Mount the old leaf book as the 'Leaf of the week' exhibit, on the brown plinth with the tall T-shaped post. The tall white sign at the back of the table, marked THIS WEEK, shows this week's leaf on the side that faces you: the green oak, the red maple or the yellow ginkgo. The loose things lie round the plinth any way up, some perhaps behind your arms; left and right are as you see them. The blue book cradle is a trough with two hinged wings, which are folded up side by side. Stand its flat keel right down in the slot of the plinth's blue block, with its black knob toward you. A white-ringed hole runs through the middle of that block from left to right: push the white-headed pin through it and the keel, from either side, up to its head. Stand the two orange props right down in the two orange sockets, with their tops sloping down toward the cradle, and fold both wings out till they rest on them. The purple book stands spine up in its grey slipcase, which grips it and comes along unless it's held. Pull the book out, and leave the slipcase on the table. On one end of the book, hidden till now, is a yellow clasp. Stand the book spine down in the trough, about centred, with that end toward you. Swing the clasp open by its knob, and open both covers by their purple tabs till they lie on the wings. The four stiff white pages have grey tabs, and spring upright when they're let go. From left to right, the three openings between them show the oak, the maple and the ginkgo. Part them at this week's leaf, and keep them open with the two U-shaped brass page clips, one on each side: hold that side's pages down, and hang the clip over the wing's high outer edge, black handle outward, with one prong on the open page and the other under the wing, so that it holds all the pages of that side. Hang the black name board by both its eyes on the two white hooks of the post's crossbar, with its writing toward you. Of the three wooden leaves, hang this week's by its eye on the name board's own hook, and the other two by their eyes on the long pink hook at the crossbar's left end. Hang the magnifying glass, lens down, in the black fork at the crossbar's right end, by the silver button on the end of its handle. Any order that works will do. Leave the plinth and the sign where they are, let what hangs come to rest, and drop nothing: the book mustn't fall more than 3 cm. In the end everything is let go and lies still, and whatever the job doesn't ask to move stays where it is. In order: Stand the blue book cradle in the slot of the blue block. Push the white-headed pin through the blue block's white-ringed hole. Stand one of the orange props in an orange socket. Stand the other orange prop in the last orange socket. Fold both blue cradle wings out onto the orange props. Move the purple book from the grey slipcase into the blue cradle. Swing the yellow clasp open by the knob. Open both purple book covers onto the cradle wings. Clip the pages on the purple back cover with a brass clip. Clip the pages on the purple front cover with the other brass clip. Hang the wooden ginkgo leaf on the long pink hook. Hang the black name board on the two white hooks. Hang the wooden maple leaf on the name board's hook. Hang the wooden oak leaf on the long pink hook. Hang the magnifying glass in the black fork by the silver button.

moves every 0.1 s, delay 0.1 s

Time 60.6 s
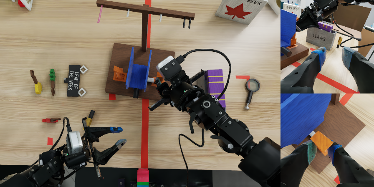C577 R514684303459572556580499560015e570631236 L490675265591489539535476409025e431634222

R501504500
R501504499
R501505499
R500506499
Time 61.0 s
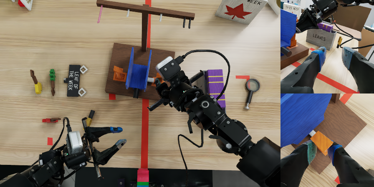C577 R514686303460573556580499560015e570631236 L490675265591489539535476409025e431634222

R500507500
R501509500
R501510500
R501511500
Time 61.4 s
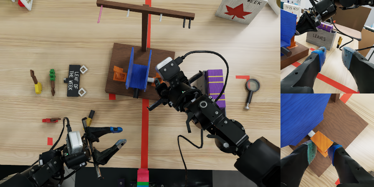C577 R514688303460572556581499559015e569632236 L490675265591489539535476409025e431634222

R501509500
R501507500
R501504500
R501502500
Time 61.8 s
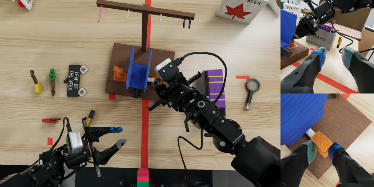C577 R514690303460572556580499559015e567633236 L490675265591489539535476409025e431634222

R501502500
R501502500
hold
R501502499
R500502499
hold
hold
R501502499
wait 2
R501502499
R501502499499500500514 L501500503499497503475
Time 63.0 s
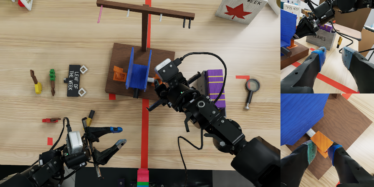C577 R514690303459572556580499560014e567633236 L490675265591489539535476409025e431634221

R501502499499500500514 L502500507497493505475
R501501500500501500510 L504497511494488508488
L506497515491484512500
R501496496 L507494517491482512500
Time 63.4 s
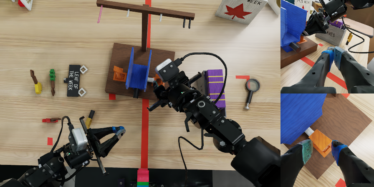C577 R514691303460573556580499559026e568632236 L490676270584506554554476419000e428631218

R504492494 L508493516491481512500
R510483489 L507494516491481512500
R514478484 L507493517491482512500
R527472483505504503500 L507493518491481512500
